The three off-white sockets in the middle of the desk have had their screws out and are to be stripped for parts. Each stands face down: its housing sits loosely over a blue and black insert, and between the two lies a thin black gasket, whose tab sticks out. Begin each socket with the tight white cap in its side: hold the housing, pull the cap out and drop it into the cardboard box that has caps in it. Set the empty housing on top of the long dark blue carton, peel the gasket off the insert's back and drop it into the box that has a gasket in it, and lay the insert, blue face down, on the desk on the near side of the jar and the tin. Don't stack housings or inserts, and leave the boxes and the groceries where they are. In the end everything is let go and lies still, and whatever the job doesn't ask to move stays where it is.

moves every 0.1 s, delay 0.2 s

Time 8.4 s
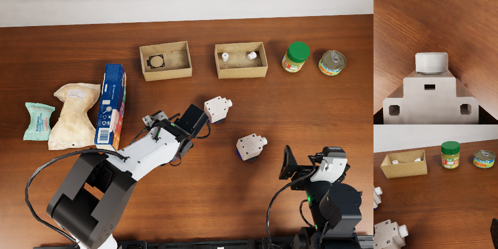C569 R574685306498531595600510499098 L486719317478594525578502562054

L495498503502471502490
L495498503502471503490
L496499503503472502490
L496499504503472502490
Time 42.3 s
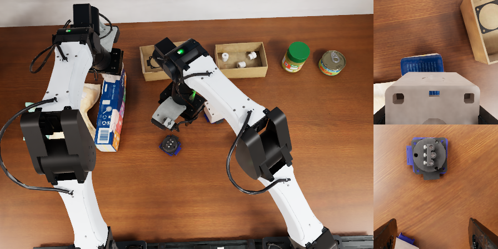C569 R495705332489598483415500553060 L446697371504594535600499490055

R497519498500494498500 L491508501500494501490
R499521496498496497500 L491506500500495501490
R500521494497497496500 L491505501501496501490
R499521494497498497500 L492505501501497501490
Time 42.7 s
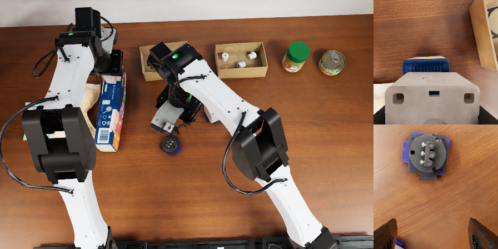C569 R494708333491598485412499548060 L445701371503594534600498495055

R498523493497498497500 L492505500500497501490
R500522492496498497500 L492502501501497501490
R500517493497498497500 L492501501501497501490
R499514494497498497500 L492501500500497501490
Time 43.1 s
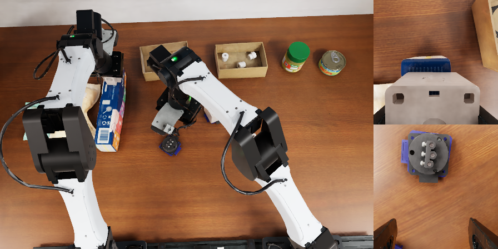C569 R494710332491598485412500547060 L445702371503594534600498495055

R499513495497498498500 L492501500500497501490
R499512496498498498500 L492501500500497501490
R499512496498498498500 L492501500500497501490
R499511496498499498500 L492501500500497501490
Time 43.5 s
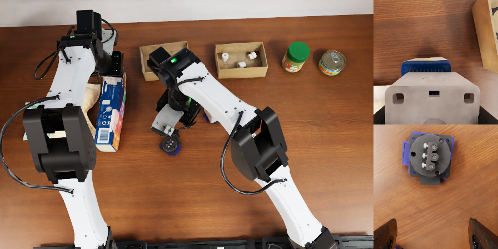C569 R494711332492598484412500547060 L445702372503594535600498495055

R500508497 L493501500
R500504499 L494501499
L496501499
L498501499
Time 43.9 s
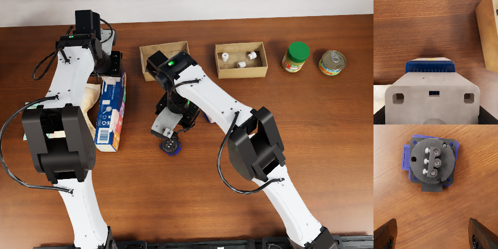C569 R493713331494598483411502546060 L444702372502594535600499497055

hold
hold
hold
hold
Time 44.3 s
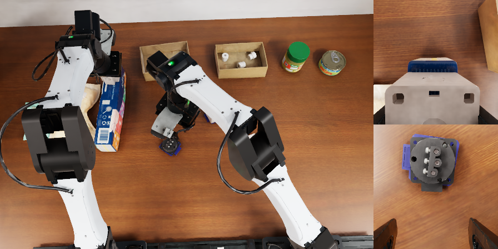C569 R493714331494598483411503546060 L444702372502594535600499498055

hold
hold
R499506498500501500500 L500501500500500500536
R499514496500503500500 L500502500500500500536
R499518493499503500500 L501500501501501500521
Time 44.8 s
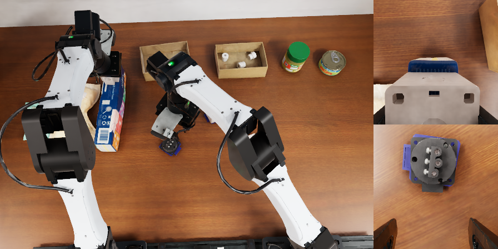C569 R493715331494598483411502546060 L443703371501594534600500498068

R498515492500504500500 L504498502
R496509494501503501500 L505484508505502499500
R495505494501503501500 L505469515508502499500
R495498497501503502500 L505459509507502499500
